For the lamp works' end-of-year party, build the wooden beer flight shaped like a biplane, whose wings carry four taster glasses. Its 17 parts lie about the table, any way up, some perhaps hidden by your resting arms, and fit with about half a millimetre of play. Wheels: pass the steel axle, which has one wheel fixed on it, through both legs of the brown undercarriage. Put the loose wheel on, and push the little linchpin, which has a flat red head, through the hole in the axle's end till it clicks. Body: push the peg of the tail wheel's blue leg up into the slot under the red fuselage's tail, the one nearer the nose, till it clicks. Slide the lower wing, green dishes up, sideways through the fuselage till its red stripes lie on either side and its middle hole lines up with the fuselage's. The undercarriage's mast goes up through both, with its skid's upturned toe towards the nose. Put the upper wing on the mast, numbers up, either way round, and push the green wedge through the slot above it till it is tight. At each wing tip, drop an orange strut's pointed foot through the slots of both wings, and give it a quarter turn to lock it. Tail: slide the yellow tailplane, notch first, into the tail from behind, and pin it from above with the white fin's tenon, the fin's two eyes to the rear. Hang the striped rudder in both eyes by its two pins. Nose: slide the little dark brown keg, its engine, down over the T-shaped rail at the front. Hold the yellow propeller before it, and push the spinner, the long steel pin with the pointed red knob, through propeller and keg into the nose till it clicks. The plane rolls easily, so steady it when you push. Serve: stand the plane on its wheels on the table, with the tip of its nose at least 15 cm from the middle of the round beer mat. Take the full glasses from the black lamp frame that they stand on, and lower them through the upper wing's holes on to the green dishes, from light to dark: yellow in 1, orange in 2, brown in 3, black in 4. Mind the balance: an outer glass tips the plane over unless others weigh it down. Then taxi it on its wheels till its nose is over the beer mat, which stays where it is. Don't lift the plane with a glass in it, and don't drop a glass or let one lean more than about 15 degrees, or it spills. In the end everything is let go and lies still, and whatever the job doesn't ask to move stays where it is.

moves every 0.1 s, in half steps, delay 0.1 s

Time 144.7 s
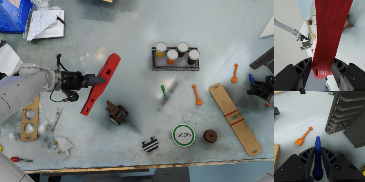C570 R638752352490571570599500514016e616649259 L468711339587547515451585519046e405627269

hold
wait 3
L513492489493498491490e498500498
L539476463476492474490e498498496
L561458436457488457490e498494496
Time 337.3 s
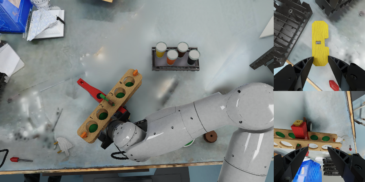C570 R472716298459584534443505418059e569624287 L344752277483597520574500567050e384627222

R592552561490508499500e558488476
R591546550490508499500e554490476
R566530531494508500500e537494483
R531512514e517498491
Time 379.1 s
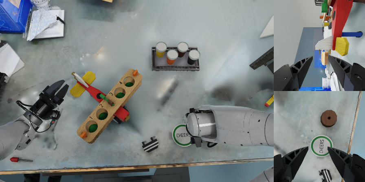C570 R561743294510599508513507401060e600617263 L426718341560500580501600499058e386648252

R592510478494496477500e519506481
R575506481495498482500e517504481
R557504484497498486500e513504487
R533502490497500492500e507502492
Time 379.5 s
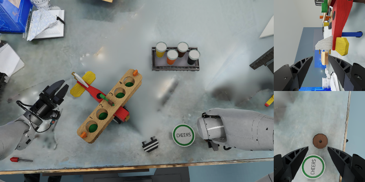C570 R577744290524597505517501401060e603618260 L426718341560500580501600499058e386648252

R512502495e502500498
R504500502
hold
hold
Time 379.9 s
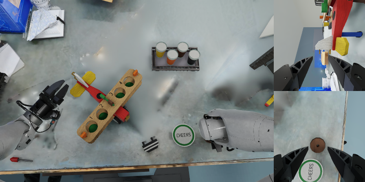C570 R578744289525597504517500401060e604619260 L426718341560500580501600499058e386647252

hold
L510486495504504500500e498498496
L531458480514518501500e493492483
L546438467520528503500e490490477
L536446472518522501500e491490479
L515470489510508501500e497494490
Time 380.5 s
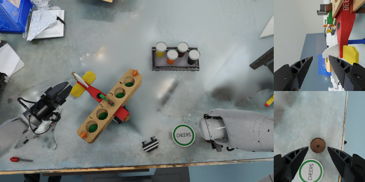C570 R578744289525597504517500401060e604619260 L434709336572493569500600510058e385646249

L502494498
hold
hold
hold
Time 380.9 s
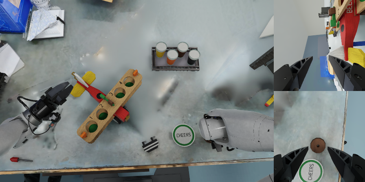C570 R578744289525597504517500401060e604619260 L434708336572492569500599511058e385645249

L508498501500504500500e502498502
L534486498502512502500e505494508
L569472493508526507500e511486517
L603458485513538511500e516478525
L626450473515548517500e522470532
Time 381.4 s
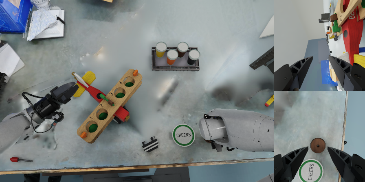C570 R578744289525597504517500401060e604618260 L446704334583493556498599516058e387643251

L641448456519558521500e526462534
L645448440524564526500e531456538
L640460423528568532500e537450539
L626470411531572538500e542446535
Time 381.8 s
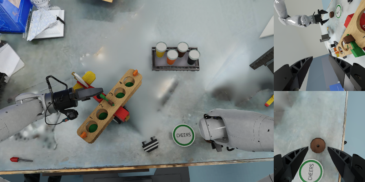C570 R578744289525597504517500401060e604618260 L475695321599506514490594533058e392635258

L607484403535572543500e546442531
L583498403539570547500e550438528
L560512412541568549500e555438522
L537520426545566549500e557438518
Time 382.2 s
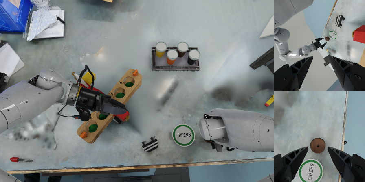C570 R578744289525597504517500401060e604618260 L492696301587541471485576563058e402624263

L518526443547562549500e557442512
L503526462547556547500e556444506
L495522482545552543500e554450502
L490518495543546539500e550456499
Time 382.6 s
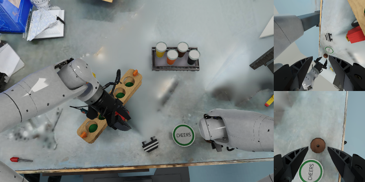C570 R578744289525597504517500401060e604618260 L492702293551577462496546588058e412613265

L492512505538538531500e542462497
L491506509530530524500e536470495
L493502512525522520500e528478496
L497500508515514513500e516486497
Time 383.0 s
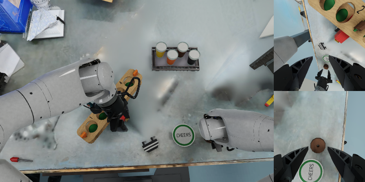C570 R578744289525597504517500401060e604618260 L490704294528592473510525596058e419607265

L500500502506506504500e508494499
hold
hold
hold
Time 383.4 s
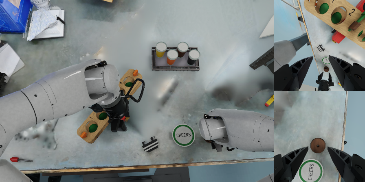C570 R578744289525597504517500401060e604618260 L490704295525593475512523597058e421606266

hold
L500508500502504502500e506500504
L496532500505512510500e517506517
L494562498509526519500e534516536
L498588494511538521500e549528551
L509602491515548521500e560540560
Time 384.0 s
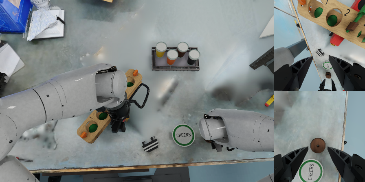C570 R578744289525597504517500401060e604618260 L489715296511597479526518595058e427609271

L521610483515558519500e570550563
L542612473515564515500e576562563
L561606462514568507500e578570558
L578596449510566499500e575572547
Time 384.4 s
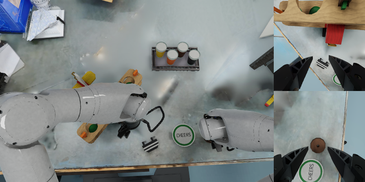C570 R578744289525597504517500401060e604619260 L496736293494600492564510577058e441619282

L586582442509560493500e570568537
L584566440505552490500e560562526
L570546445503540490500e547550517
L547526463501524492500e527532510
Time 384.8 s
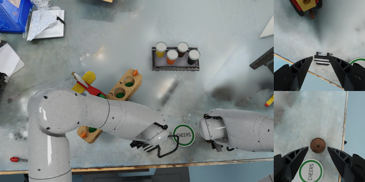C570 R578744289525597504517500401060e604619260 L512749284499600500587501548058e452630288

L519510481500510496500e512514505
L506504494
hold
hold
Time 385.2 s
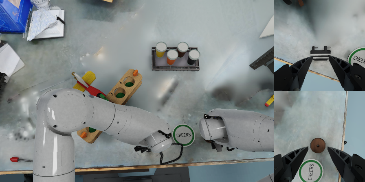C570 R578744289525597504517500401060e604619260 L515751281500600500590500544058e454633289

hold
hold
L502504500500500500532
L500506500500500500532
L500508502500500500519
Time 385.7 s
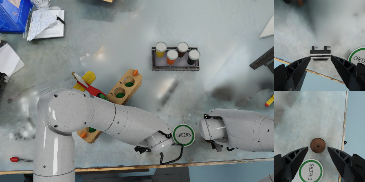C570 R578744289525597504517500401060e604619260 L515751281500600500590500544086e455633289

L498510502
L500510500
L500510500
L500514502
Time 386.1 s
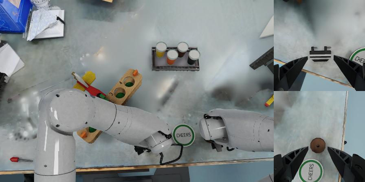C570 R578744289525597504517500401060e604619260 L515753281500600500590500544088e455635289

L498518502
L498520500
L498520500
L500514500
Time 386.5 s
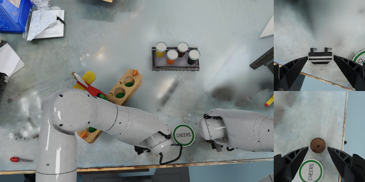C570 R578744289525597504517500401060e604619260 L515757281500600500590499544088e456637290

L500508500
L500506500
L498506500
L498506500
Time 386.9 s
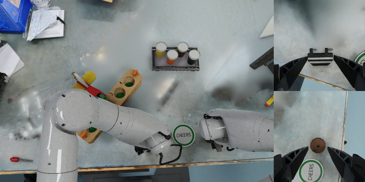C570 R578744289525597504517500401060e604619260 L515758281500600500590500544088e457638290

hold
hold
L500500502500500500460
L500500502500500500460
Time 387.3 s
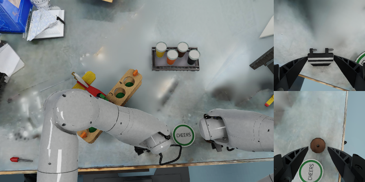C570 R578744289525597504517500401060e604619260 L515758281501600500590499544076e457638290

L498500500500500502460
L498500500500500502460
L498500500500500500460
L498502500500500500460
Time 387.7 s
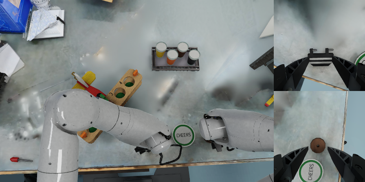C570 R578744289525597504517500401060e604619260 L515758281500600500590500544071e457638290

L498492500
L498484502
L500478502
L500478502
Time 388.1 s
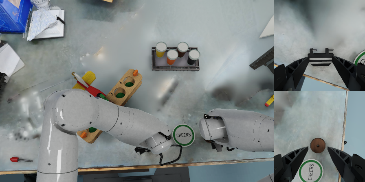C570 R578744289525597504517500401060e604619260 L515756281500600500590500544071e456636290

L498478502
L498478502
L500486502
L500494502
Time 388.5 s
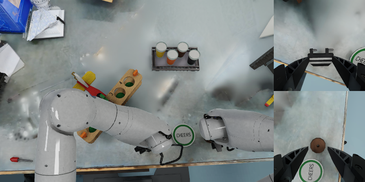C570 R578744289525597504517500401060e604619260 L515753281500600500590500544071e455634289

hold
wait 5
L500498500498498500490e496500500
L502494500494490498490e488502501
L504490504488478495490e476506502
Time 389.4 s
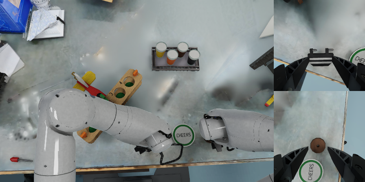C570 R578744289525597504517500401060e604619260 L515752281500600498588501547071e453634289

L506486506482470493490e464512503
L510480507477462490490e454516505
L513474509471454488490e446520502
L517464517465446484490e436524500
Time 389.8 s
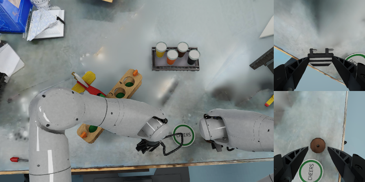C570 R578744289525597504517500401060e604619260 L517747281509598482573505568071e445637289

L520456527461442479490e428526497
L521446538459438477490e424530493
L520434552456434473490e421532486
L515424569454432467490e417534480
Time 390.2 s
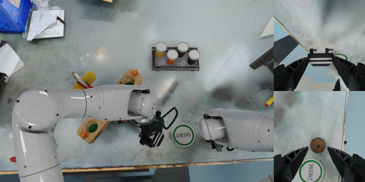C570 R578744289525597504517500401060e604619260 L522735288537585463540521589071e431642288

L506416593454432463490e416534474
L490408610455430461490e418536468
L469404626459430457490e419534460
L444402638463432455490e421532454
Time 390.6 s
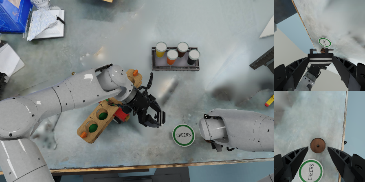C570 R578744289525597504517500401060e604619260 L521715308577556468504545589071e415648282

L418402647467434454490e427530451
L394406647473436454490e431526447
L372414639477438456490e438524446
L357422628481442457490e446522446
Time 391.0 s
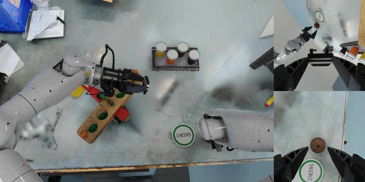C570 R578744289525597504517500401060e604619260 L502693338598521501485565574071e401653272

L350432612487448461490e453518449
L349444592490452467490e459514453
L361452573494458472490e467510458
L380464552496468478490e476508466
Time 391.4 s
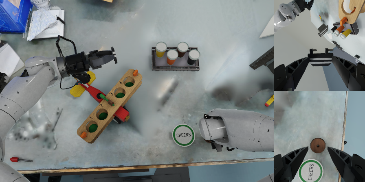C570 R578744289525597504517500401060e604619260 L473679358594497534480575563071e393656263

L409476534497478484490e484506475
L447488518499486492490e491504485
L479500507498494498490e496502494
L496502502
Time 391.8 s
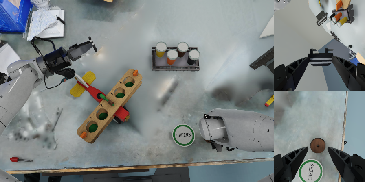C570 R578744289525597504517500401060e604619260 L460676363589490544479577560071e390657259

hold
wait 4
L490510505494496498490e498504496
L455532519481482491490e491510485
L414562530463468483490e482516469
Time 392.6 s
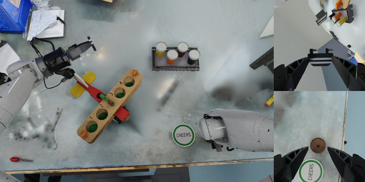C570 R578744289525597504517500401060e604619260 L457678365586490550479581554071e389658257

L386592526451462479490e477518458
L381602512449462478490e477516454
L398596499455468481490e481512457
L434566491471480488490e488508471
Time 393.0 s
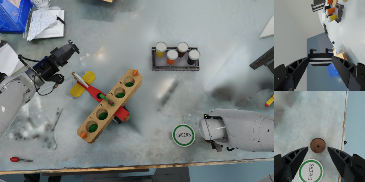C570 R578744289525597504517500401060e604619260 L434696369569499572483597517071e386661251

L474530492488492495490e495502488
L494504498
hold
hold
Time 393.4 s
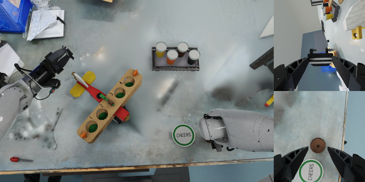C570 R578744289525597504517500401060e604619260 L431700368567502575485598511071e384662248

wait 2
L487536483493496491490e498508496
L461600449480490473490e499522488
L452626435476488470490e499528486
L471584458485492489490e499516490
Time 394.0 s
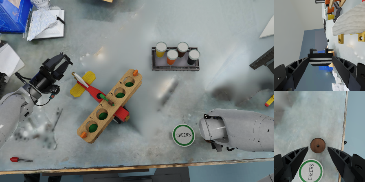C570 R578744289525597504517500401060e604619260 L425713360562499578499600502071e384663247

L493524487
hold
hold
hold
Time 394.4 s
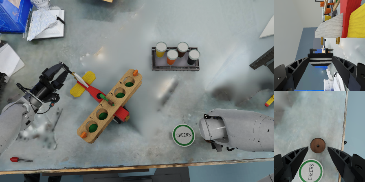C570 R578744289525597504517500401060e604619260 L424716359561500579500600500071e384665246

L504500498
L508502495
L508502495
L506502494
L506504494
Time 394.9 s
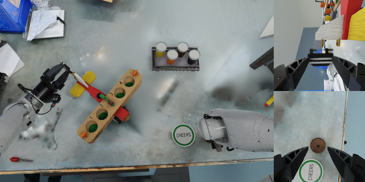C570 R578744289525597504517500401060e604619260 L426716358561500579500600500071e384665245

L506504494
L506504494
L504504494
L504506494
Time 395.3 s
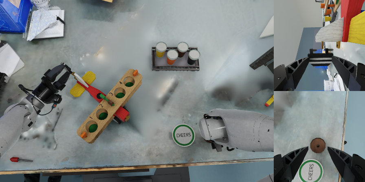C570 R578744289525597504517500401060e604619260 L427716357561500579500600501071e384665245

L504506494
L504506494
L504504496
L504504496
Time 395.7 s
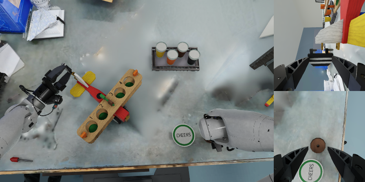C570 R578744289525597504517500401060e604619260 L427716357561500579500600501071e383665244

L504504494
L504504494
L504506494
L504506494
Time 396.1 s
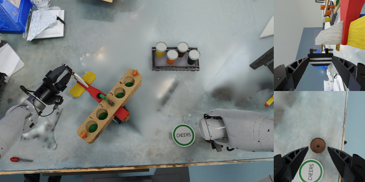C570 R578744289525597504517500401060e604619260 L428716356561499579500600501071e383664244

L504506494
L504504496
L502504496
L500504498
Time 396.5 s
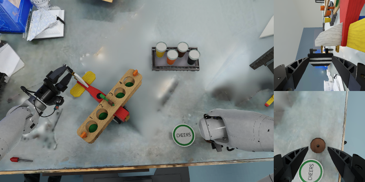C570 R578744289525597504517500401060e604619260 L429717356561500579500600501071e383664244

L500504498
L500504498
L500504498
L500504498
L500504498
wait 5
L500502498
L500504498
L498504498
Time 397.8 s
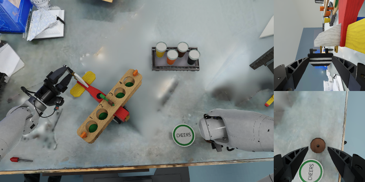C570 R578744289525597504517500401060e604619260 L429717355561500579500600500071e383665244

L500506500
L502508500
L504506500
L502504500
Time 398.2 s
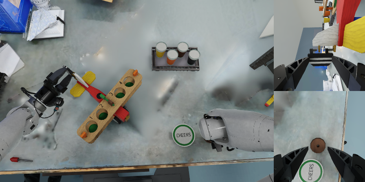C570 R578744289525597504517500401060e604619260 L428719355561500579500600500071e383665244

L502506502
L502506500
L504508500
L502506500
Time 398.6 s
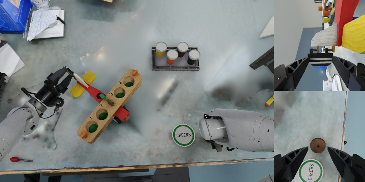C570 R578744289525597504517500401060e604619260 L428720355561500579500600500071e384665245

L502506500
L502504500
L502504502
L502506502
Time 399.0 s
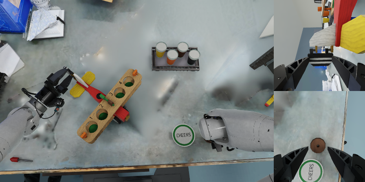C570 R578744289525597504517500401060e604619260 L428721355561500579500600500071e384666245

L504506500
L504506500
L502504500
L502504500
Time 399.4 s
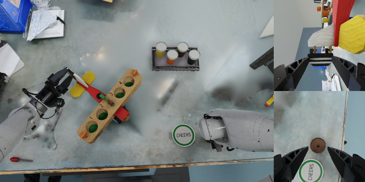C570 R578744289525597504517500401060e604619260 L428722355561500579500600500071e384666246

L502506500
L504506502
L504504502
hold
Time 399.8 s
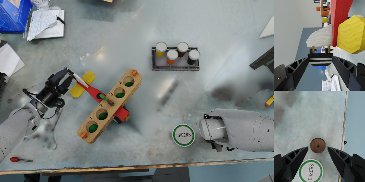C570 R578744289525597504517500401060e604619260 L428722355561500579500600500071e384667246

hold
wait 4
L500500498500500500514
L500500498500500500513
L500500500500500500511
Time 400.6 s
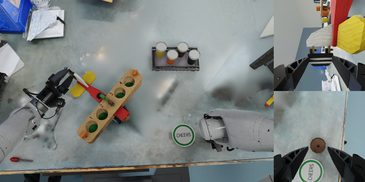C570 R578744289525597504517500401060e604619260 L429723355561500579500600500081e385667246

hold
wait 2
L496498496
L493498491
L491500487
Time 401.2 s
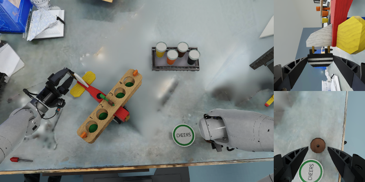C570 R578744289525597504517500401060e604619260 L428723355561500579500600500082e384667246

L491500487
L495500492
L494498494
L497498492
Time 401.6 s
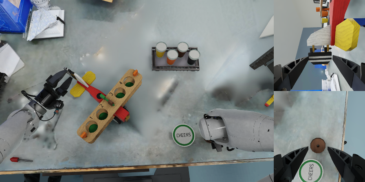C570 R578744289525597504517500401060e604619260 L427723353561500579499600500082e384666245

L495498492
L495498492
L495498492
L497500492
